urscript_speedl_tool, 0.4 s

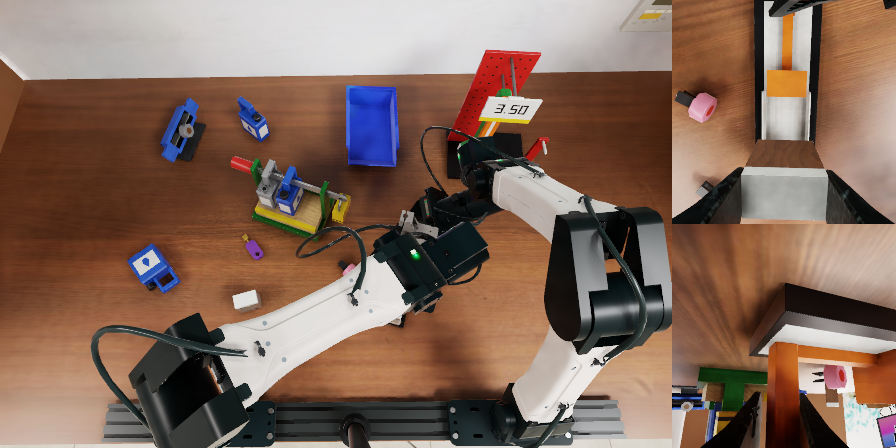R 129 740 283, -70 71 -7, 9 -1 -100, 19. L 99 664 163, 8 97 24, 96 0 -28, 41. Camera 790, -1 93 37, 100 1 0

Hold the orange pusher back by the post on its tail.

speedl(in_tool([0.000, 0.000, 0.000, 0.00, 0.00, 0.00]), a=5) # right
rq_move(206) # right
speedl(in_tool([0.002, 0.003, 0.032, 0.00, 0.02, 0.01]), a=5) # left
rq_move(178) # left
